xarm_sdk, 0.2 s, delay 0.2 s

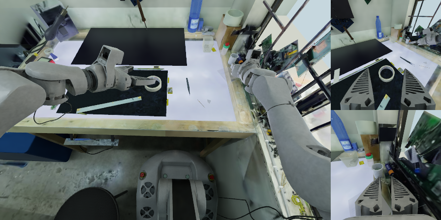R 841 -311 18, 83 -19 -53, -22 -97 1, 36. L 648 194 126, 67 -46 -59, -57 -82 0, 119. Camera 233 75 551, 49 2 -87, 4 -100 -1
right.set_servo_cartesian([841.0, -311.0, 17.7, 178.9, -58.0, -12.0])
right.set_gripper_position(252)
left.set_servo_cartesian([647.9, 193.7, 126.2, 179.7, -54.2, -34.5])
left.set_gripper_position(840)

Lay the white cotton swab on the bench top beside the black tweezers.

right.set_servo_cartesian([840.2, -311.4, 16.6, 178.9, -57.8, -11.9])
right.set_gripper_position(258)
left.set_servo_cartesian([647.9, 193.6, 126.2, 179.7, -54.1, -34.4])
left.set_gripper_position(848)
